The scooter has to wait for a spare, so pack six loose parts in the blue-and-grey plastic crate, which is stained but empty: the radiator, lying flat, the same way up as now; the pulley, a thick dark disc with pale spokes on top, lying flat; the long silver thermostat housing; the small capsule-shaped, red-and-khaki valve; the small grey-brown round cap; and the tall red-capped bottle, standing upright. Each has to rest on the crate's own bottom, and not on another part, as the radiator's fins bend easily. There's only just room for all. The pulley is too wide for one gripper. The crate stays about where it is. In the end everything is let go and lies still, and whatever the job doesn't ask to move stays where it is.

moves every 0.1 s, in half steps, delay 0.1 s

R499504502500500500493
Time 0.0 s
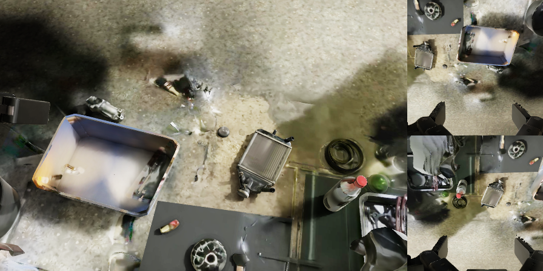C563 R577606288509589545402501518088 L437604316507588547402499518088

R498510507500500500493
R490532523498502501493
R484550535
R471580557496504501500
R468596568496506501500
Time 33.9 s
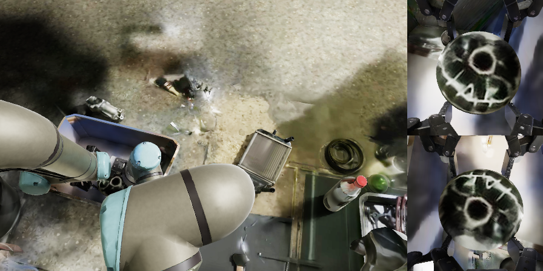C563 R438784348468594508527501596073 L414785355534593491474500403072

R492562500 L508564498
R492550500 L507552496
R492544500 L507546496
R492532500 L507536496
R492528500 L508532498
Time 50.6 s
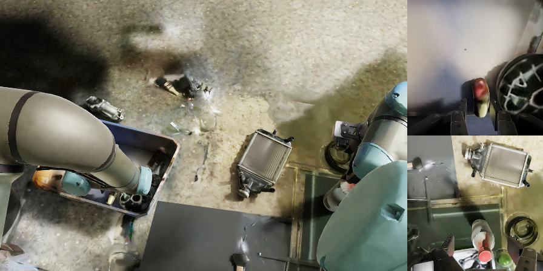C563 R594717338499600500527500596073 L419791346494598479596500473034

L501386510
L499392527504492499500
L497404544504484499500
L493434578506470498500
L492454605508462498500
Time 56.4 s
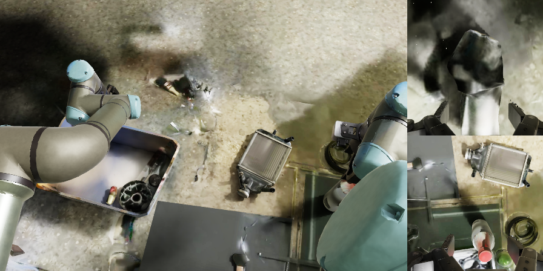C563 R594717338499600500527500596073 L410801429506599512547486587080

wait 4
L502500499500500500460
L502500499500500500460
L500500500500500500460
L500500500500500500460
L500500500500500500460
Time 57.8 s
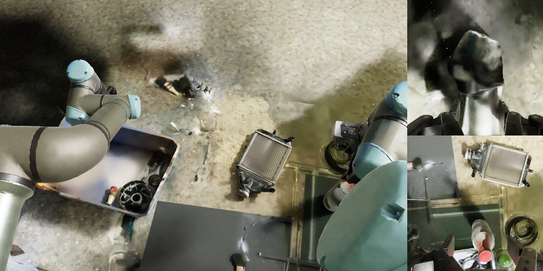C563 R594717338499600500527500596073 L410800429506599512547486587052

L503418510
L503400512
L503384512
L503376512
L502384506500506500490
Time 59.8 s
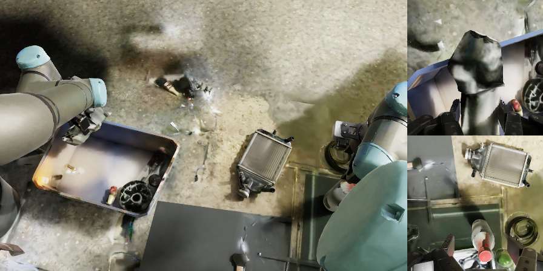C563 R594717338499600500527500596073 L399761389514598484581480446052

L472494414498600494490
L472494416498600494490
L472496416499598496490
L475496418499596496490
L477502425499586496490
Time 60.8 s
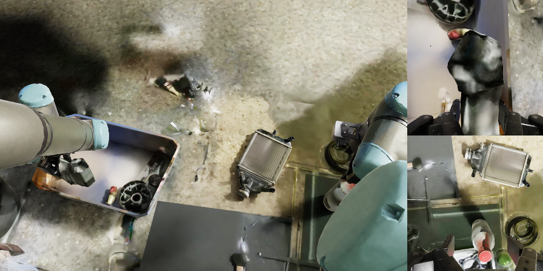C563 R594717338499600500527500596073 L388764356491597477466476409052

L497506497
hold
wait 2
L500504500
L500508500
L500530500500502500490
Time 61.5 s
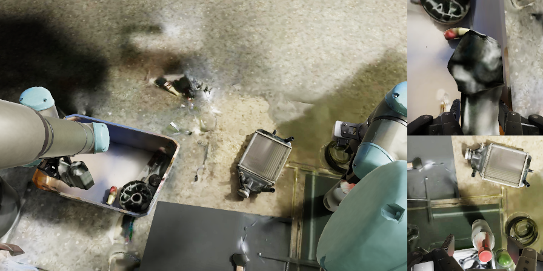C563 R594717338499600500527500596073 L388765355491597477463475410052

L501548502
L500572500500504500490
L500582500
L500586500
L501580502
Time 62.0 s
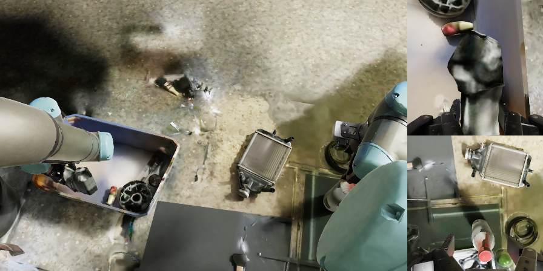C563 R594717338499600500527500596073 L388779355490597477461475411052

L502568501
L502560499
L502548499
L501542502
L501532502
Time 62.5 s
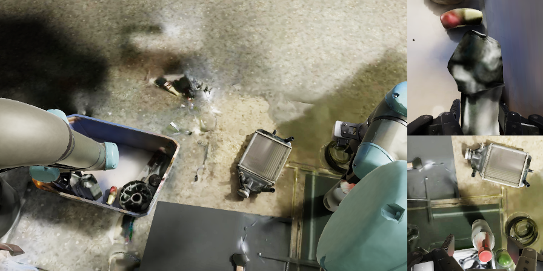C563 R594717338499600500527500596073 L388793355490597477461475411052

L501526502
L500518500
L501514502
L501510502
L501506502
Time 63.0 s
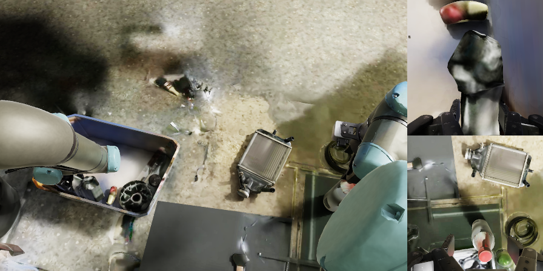C563 R594717338499600500527500596073 L388797355490597477461475411052

hold
hold
hold
hold
L500500500500500500514
L500498500500500500512
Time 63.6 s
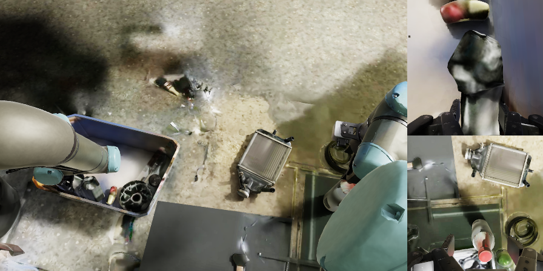C563 R594717338499600500527500596073 L388798355490597477461475411052

L500498500500500500512
L500498500500500500508
hold
hold
hold
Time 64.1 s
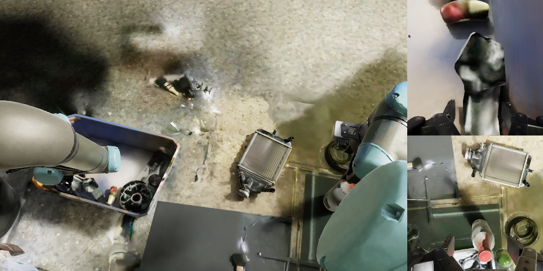C563 R594717338499600500527500596073 L388798355490597477461475411064

hold
L500496500
L501494502
L503478503
L503464505
L504432507
L504414507
L508390506
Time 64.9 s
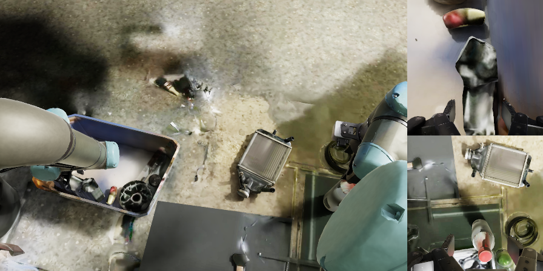C563 R594717338499600500527500596073 L388790356490597477461475411064

L511384503
L534392504502502499500
L554410502
L594444503503502497500
L616464503505502497500
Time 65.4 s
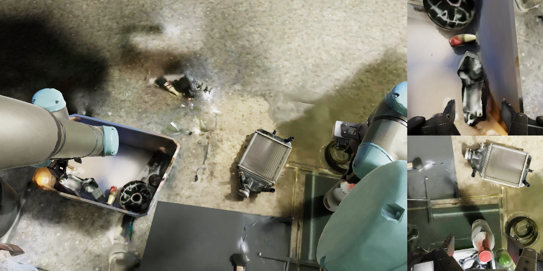C563 R594717338499600500527500596073 L395767357490597478460476411064

L644488504507502496500
L652494504507502496500
L658500505505502497500
L658498505505502497500
L658500505505502497500
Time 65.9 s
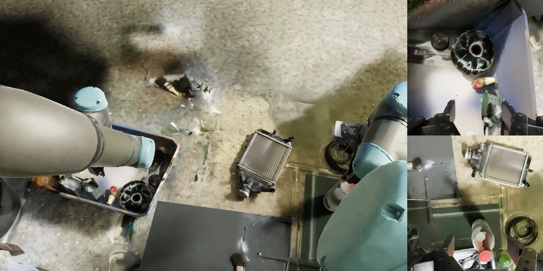C563 R594717338499600500527500596073 L424764357492598482458481411064

L658500505505502497500
L658500503505502497500
L658502505506502498500
L658502503505502497500
L658504505505504497500
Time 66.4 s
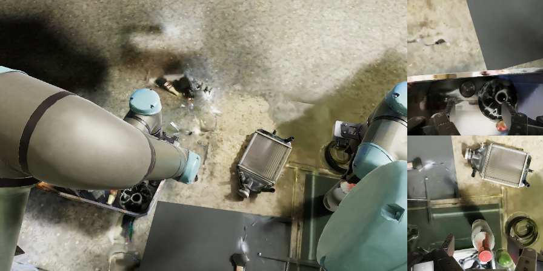C563 R594717338499600500527500596073 L463763358494599487456486411064

L658502503505504497500
L660504504506504498500
L658504503506502498500
L656504503505502497500
L653506502505502497500
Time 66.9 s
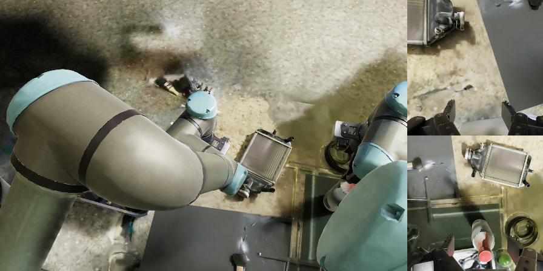C563 R594717338499600500527500596073 L499763360496600492454491412064

L651508502505502497500
L632518501507502496500
L612528502507502496500
L572536500507504496500
L550538502506504498500
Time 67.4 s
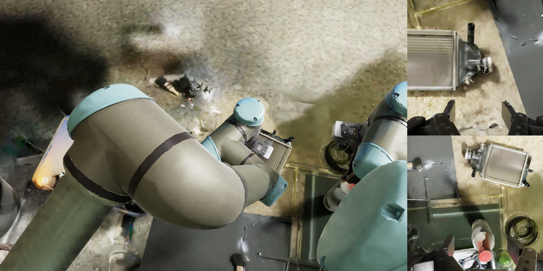C563 R594717338499600500527500596073 L527765360499600497452497412064

L518530499
L510522499
L500512500
L500508500
L500504500
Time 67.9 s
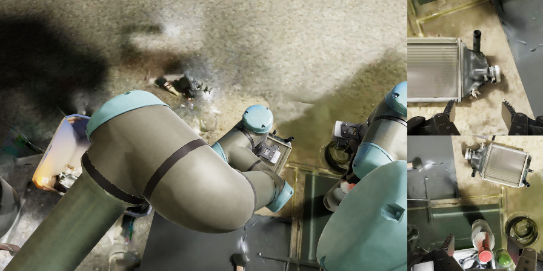C563 R594717338499600500527500596073 L533771360500600500451499413064

hold
hold
L500504500
L500504500
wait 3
L500506500500500500472
L500512500500500500472
L500530500502498499472
L502546501502498499488
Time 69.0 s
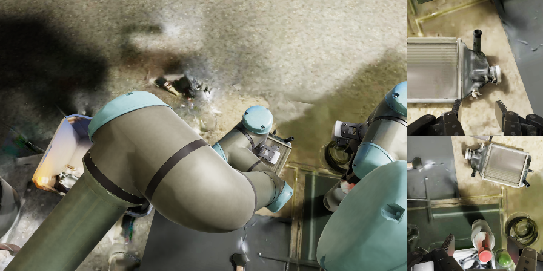C563 R594717338499600500527500596073 L533773360500600500451499413042

L502556501
L502556501
L502552499
L502546499
L502540499
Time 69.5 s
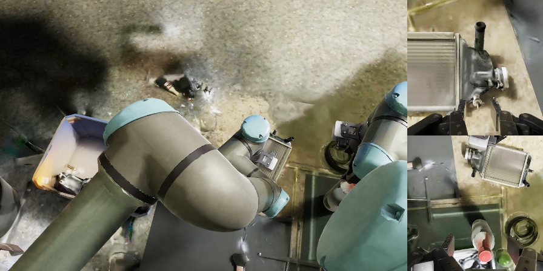C563 R594717338499600500527500596073 L533783360500600500452500413036

L500536500
L500532500
L500526500
L501520502
L501518502
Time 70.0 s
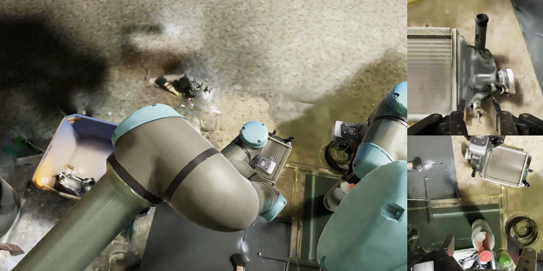C563 R594717338499600500527500596073 L534791360500600500451500413036

L501512502
L500508500
hold
hold
hold
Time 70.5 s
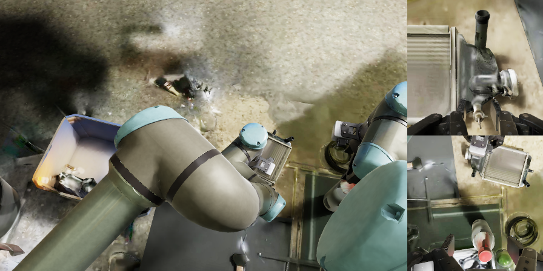C563 R594717338499600500527500596073 L534794360500600500452500413036

hold
L500500500499500498464
L500500500500500500464
L500500500500500500465
L498500499498498501480
L498500501498498501486
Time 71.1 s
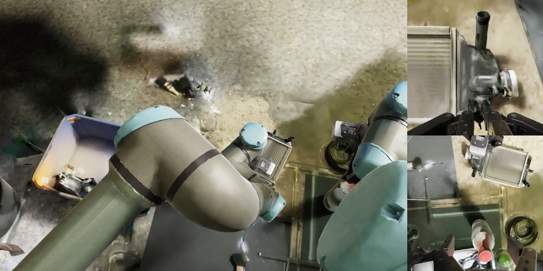C563 R594717338499600500527500596073 L534793360500600500451500413014

L498500501498500501486
L498496501500500500486
L498494501
L498476501
L501460502
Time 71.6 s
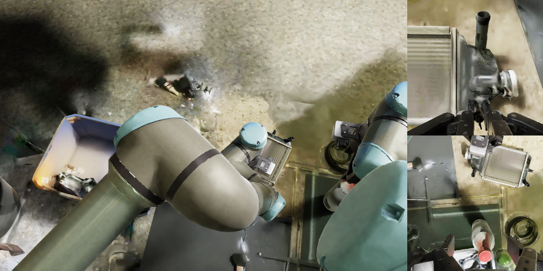C563 R594717338499600500527500596073 L534793360500600500452500412014

L501434502501500498490
L501424502
L501410502503502495490
L503408503
L501404504
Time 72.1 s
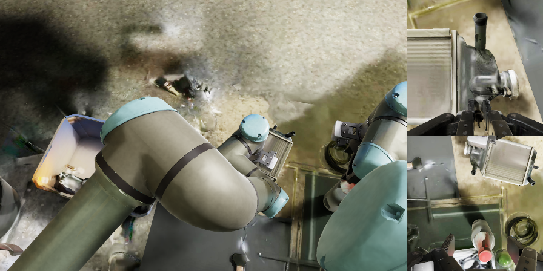C563 R594717338499600500527500596073 L533779360501600501451501413014

L503404503501500496490
L499406502
L496408501503500495490
L482418503501492498490
L469428502501486498490
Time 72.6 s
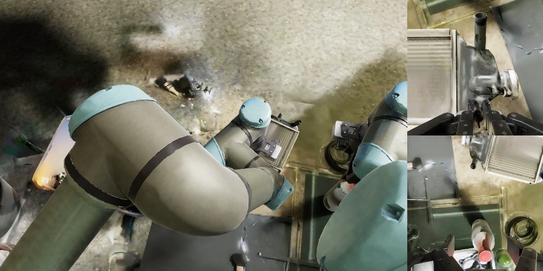C563 R594717338499600500527500596073 L533759360504600502451503413014

L443452502501470498490
L426466503501462498490
L404482504502450499490
L396488504500446500490
L387494502502442499490
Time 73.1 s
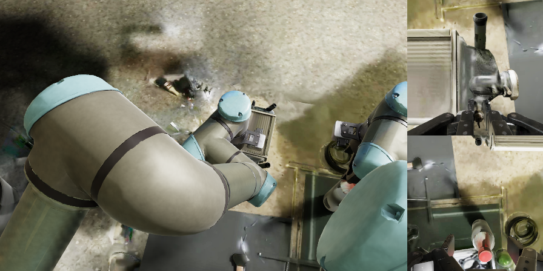C563 R594717338499600500527500596073 L518751360504600503476504403014

L387494502501442498490
L387494502502442499490
L389494504500442500490
L389494504500442500490
L389494504500444500490
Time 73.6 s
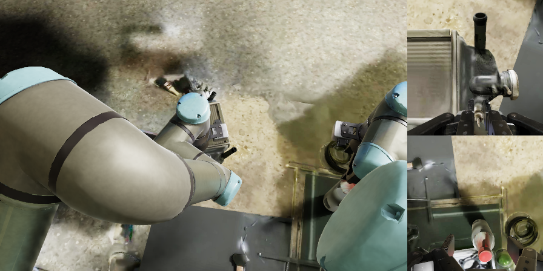C563 R594717338499600500527500596073 L493751360502600505521504402014

L387494502502444499490
L387496502502444499490
L387496502502442499490
L389496502500442500490
L389494502500442500490
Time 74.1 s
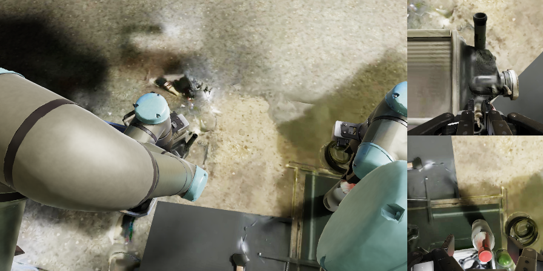C563 R594717338499600500527500596073 L467751360499600505561504421014

L387494502502442499490
L389496504502444499490
L391500503502444499490
L408508503500454500490
L421518500500460500490
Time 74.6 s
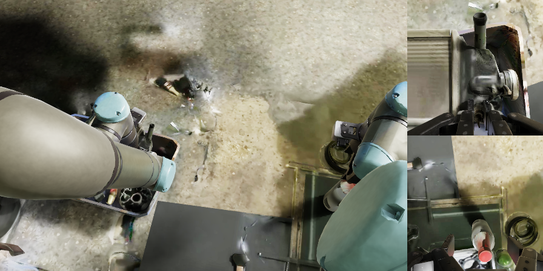C563 R594717338499600500527500596073 L443751361497600505589504455014

L450526498500476500490
L467528500502482499490
L486522502500494500490
L492514502
L499504502
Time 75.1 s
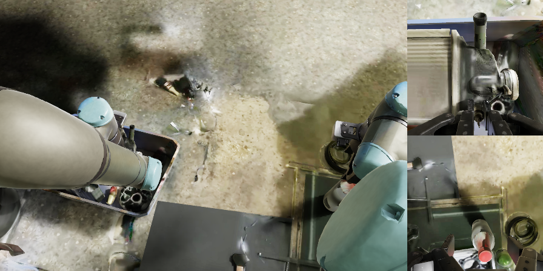C563 R594717338499600500527500596073 L434757360497600504595504470014

hold
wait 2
L501504502
L501508502
L501526504
L501540504
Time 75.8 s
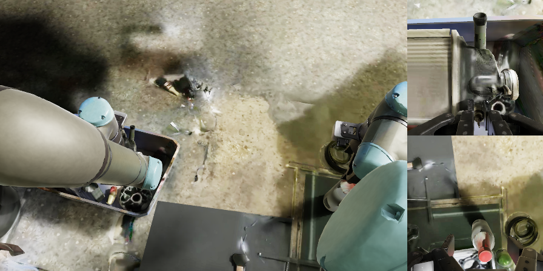C563 R594717338499600500527500596073 L434758360497600504595504470014

L503562505
L503572503
L503580503500498500490
L502580501
L502574501
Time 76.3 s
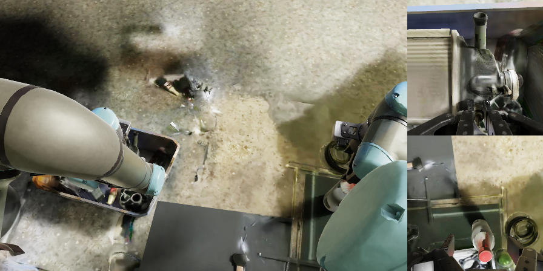C563 R594717338499600500527500596073 L434773361497600504596504471014

L502568499
L500556500
L500548500
L501538502
L500534500
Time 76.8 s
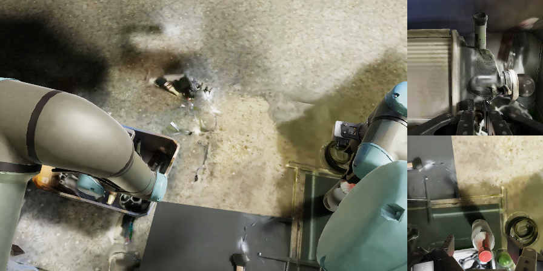C563 R594717338499600500527500596073 L434786361497600504596504471014

L500526500
L500522500
L502514501
L502512499
L500506500
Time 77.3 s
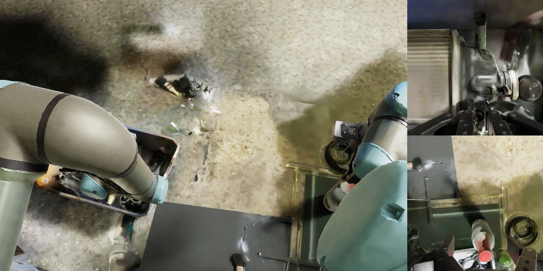C563 R594717338499600500527500596073 L434791362497600504596504471014

L500504500
hold
hold
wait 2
L500500500500500500516
L500500500500500500516
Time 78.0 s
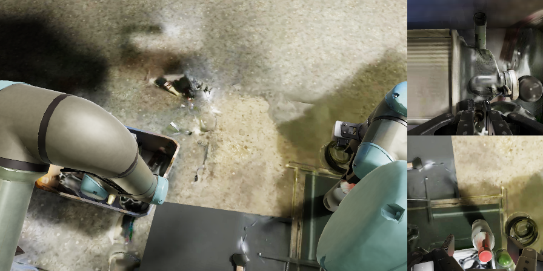C563 R594717338499600500527500596073 L434792362497600504596504471014

L500500500500500500516
L500500500500500500509
hold
hold
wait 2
R508504500500500500488 L500496500
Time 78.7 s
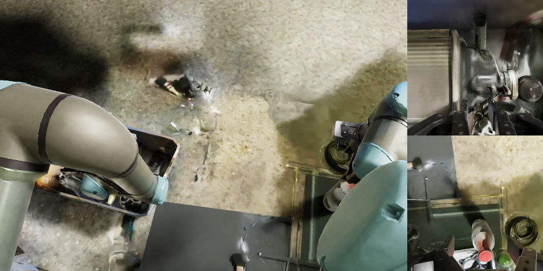C563 R594717338499600500527500596073 L434792362497600504596504471030

R514506498500500500488 L500494500
R543520499500500500488 L501480498
R564530498 L501466498
R586552498 L501438498
R590562497 L502422499
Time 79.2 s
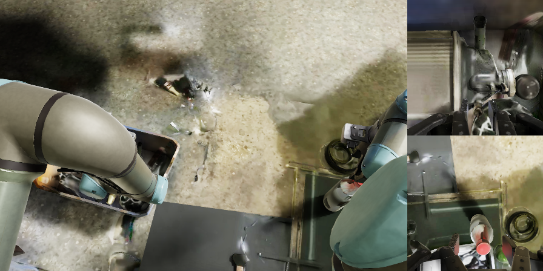C563 R602721338499600500527500596061 L434788361497600504596504471030

R574566497 L502396499
R553560499 L502384499
R522542498 L494374500
R512526499 L485376500
R500510500 L459388502
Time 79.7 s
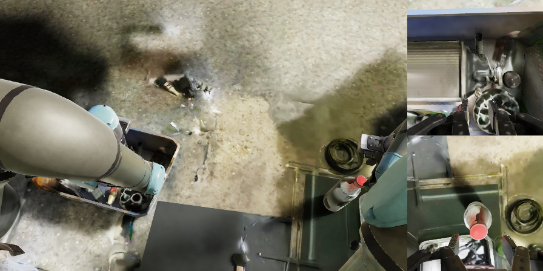C563 R615733338499600500527500596061 L434765361497600504596504471030

R500506500 L437400504
L404418504
L387428502
L371440502
L367442505
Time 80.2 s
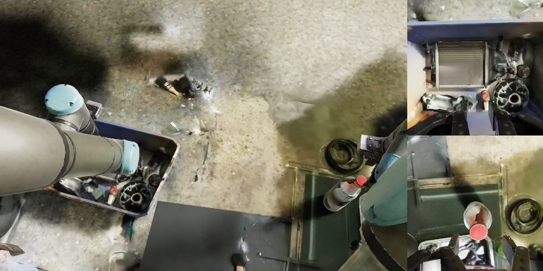C563 R615734338499600500527500596061 L416745362497600504596504471030

L370446507
L378448507
L402456505
L420464504
L453478502
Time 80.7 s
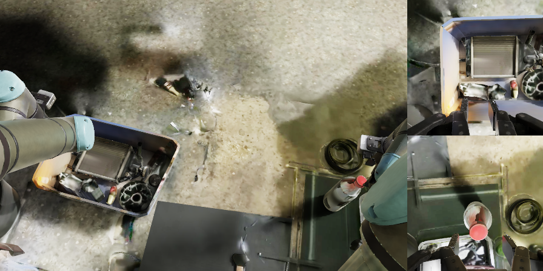C563 R615734338499600500527500596061 L389734363497600504596504471030

L472486503
L492494502
L496494501
hold
hold
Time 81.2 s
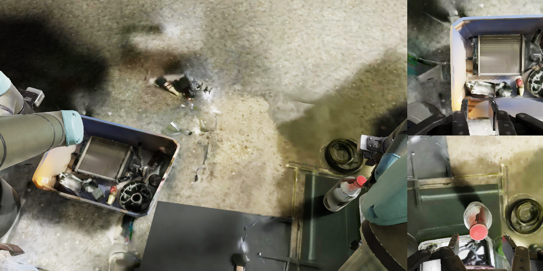C563 R615734338499600500527500596061 L384733363497600504596504471030

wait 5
R500506500
R500512500
R500532500
R500546500
R500552500
R500546500
